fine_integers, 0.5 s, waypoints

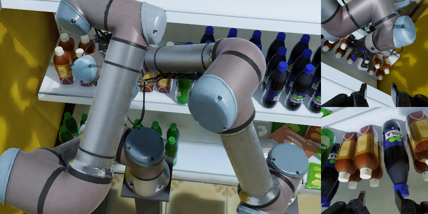R 381 322 733, 78 -27 -56, 32 95 0, 55. L 240 384 1037, 40 27 -88, -56 83 0, 45. Camera -579 100 1792, 57 6 -82, 11 -99 0
38089,32183,73342,3568,21402,-1905,5454,24023,38448,103651,-7803,25361,1996,4537

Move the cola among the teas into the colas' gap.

38641,36556,73493,2917,20550,-1777,5440,24028,38467,103634,-7810,25356,1995,4561
